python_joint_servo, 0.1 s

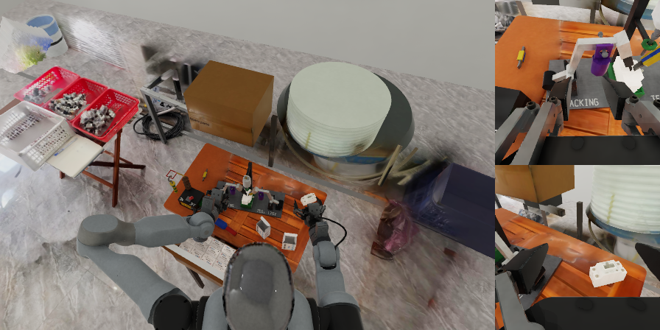R joints -76 80 33 115 7 -24 -9, 542 -217 144, 95 14 -26, 15 -99 1, 98. L joints 148 37 -84 -117 -101 -6 -44, 554 157 137, 78 -20 -60, -24 -97 1, 38. Camera -110 4 1338, 57 3 -82, 3 -100 -2
right.servo_j([-1.327, 1.390, 0.570, 2.005, 0.121, -0.419, -0.150])
right.gripper.move(0.098)
left.servo_j([2.577, 0.649, -1.460, -2.040, -1.771, -0.098, -0.774])
left.gripper.move(0.038)

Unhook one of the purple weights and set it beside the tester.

left.servo_j([2.583, 0.681, -1.471, -2.028, -1.793, -0.096, -0.797])
left.gripper.move(0.039)
